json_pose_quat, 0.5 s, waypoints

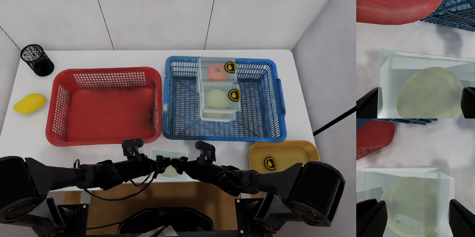R 160 -64 66, 39 59 -71, -9 -74 -67, 60. L 170 14 66, 32 -59 -74, -9 -80 59, 76. Camera -21 -21 902, 39 -4 -92, -3 -100 3
{"right": {"position": [0.160, -0.064, 0.066], "rotation": [0.343, -0.918, 0.112, -0.168], "gripper": 0.060}, "left": {"position": [0.170, 0.014, 0.066], "rotation": [0.317, 0.933, 0.007, 0.169], "gripper": 0.076}}

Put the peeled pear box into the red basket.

{"right": {"position": [0.159, -0.061, 0.065], "rotation": [0.345, -0.917, 0.106, -0.168], "gripper": 0.055}, "left": {"position": [0.168, 0.013, 0.064], "rotation": [0.309, 0.936, 0.011, 0.166], "gripper": 0.070}}
